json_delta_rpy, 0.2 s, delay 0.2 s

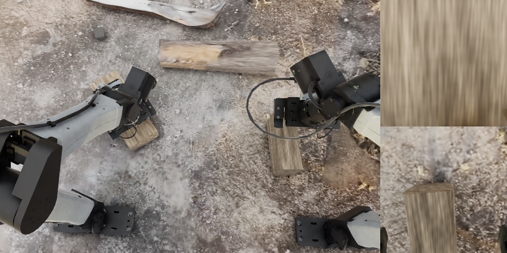R 266 -191 131, 26 -3 -96, 1 -100 3, 97. L 283 254 25, 28 20 -94, 61 -80 1, 90. Camera -2 61 768, 34 2 -94, 5 -100 0

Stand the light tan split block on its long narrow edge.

{"right": {"grip": 1.00}, "left": {"position": {"x": -6.8, "y": -15.0, "z": 22.5}, "rotation": {"roll": -2.4, "pitch": -0.8, "yaw": -2.0}, "grip": 0.50}}
